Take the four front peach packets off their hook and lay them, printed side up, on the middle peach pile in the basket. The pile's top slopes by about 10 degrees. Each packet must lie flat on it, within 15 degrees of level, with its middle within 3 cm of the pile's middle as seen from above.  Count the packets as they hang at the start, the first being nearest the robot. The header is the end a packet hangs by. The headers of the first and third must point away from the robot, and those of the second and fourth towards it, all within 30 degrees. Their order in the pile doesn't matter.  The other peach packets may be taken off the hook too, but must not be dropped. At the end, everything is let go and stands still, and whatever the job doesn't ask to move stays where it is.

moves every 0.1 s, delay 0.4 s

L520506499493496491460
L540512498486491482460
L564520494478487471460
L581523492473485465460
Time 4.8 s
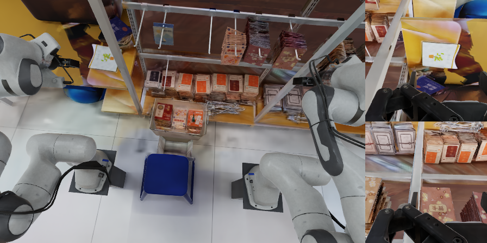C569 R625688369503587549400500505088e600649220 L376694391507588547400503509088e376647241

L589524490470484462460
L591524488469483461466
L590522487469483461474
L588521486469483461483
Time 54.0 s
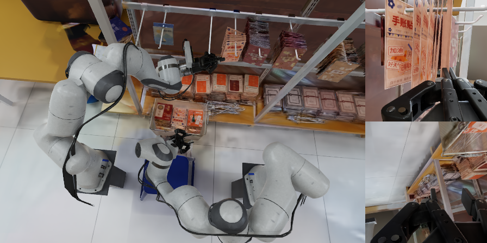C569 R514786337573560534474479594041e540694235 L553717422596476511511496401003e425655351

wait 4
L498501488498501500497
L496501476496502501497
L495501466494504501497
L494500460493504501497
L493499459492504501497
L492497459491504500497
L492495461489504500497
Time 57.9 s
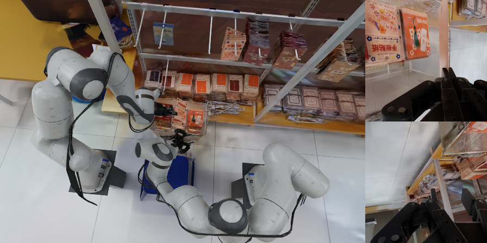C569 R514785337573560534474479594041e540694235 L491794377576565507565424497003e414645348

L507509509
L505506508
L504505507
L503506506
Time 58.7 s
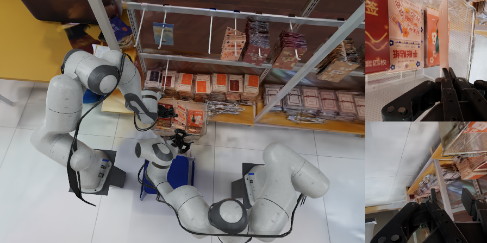C569 R514785337573560534474479594041e540694235 L492809381574567506566425505003e418657358

hold
L500498501
L499498501
L499498501
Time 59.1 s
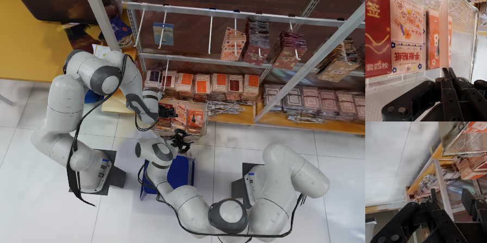C569 R514785337573560534474479594041e540694235 L492811382574567506567426505003e419659359

L499498501
L500498500
L500497500
L500497500
L500498500
L500498500
L500498500
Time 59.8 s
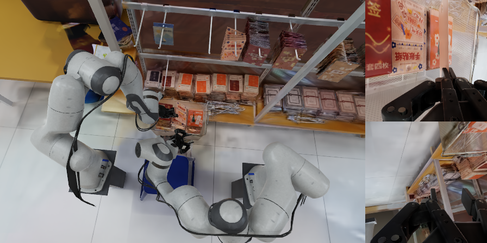C569 R514785337573560534474479594041e540694235 L492811382574567506567426506003e420659359

L500498500
L500498500
L500498499
hold
L499499498
L499500498
L499500498
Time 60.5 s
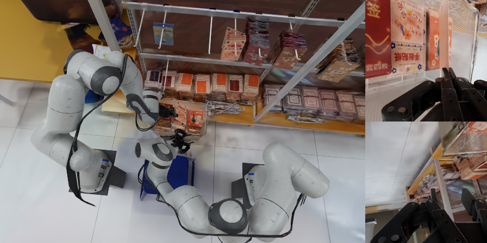C569 R514785337573560534474479594041e540694235 L492811382574567506567426506003e420659359

L499510500499502500497
L499520502498503500497
L500525502498503500497
L500530503498503500497
L501530504
L502528505
L503523504
L503518504
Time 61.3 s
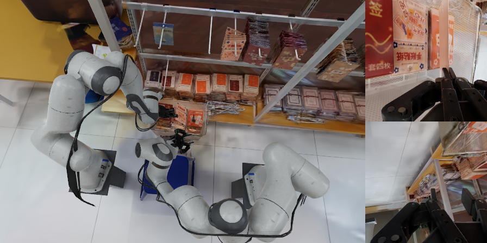C569 R514785337573560534474479594041e540694235 L492813381574568505567426506003e420660359

L503513504500502498537
L502510503500502498537
L502509503500502498534
L502508503500502498526
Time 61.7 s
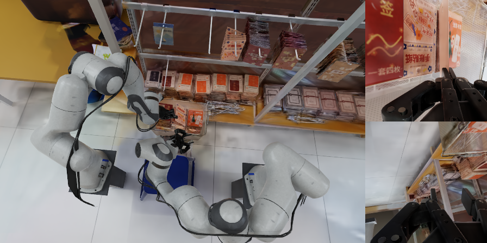C569 R514785337573560534474479594041e540694235 L492817382573568504568427507003e421664361

L502508503500502498517
L501507502500501499509
L501504501
hold
